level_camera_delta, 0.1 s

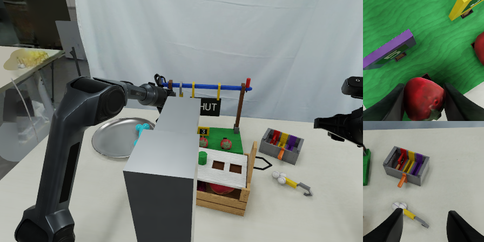R 360 300 401, 19 67 72, 97 1 -26, 41. L -6 523 654, 22 94 27, 78 0 -62, 37. Camera 566, 0 56 83, 100 0 0

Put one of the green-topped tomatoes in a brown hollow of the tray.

R500500500500500500501 L502467489498504501489
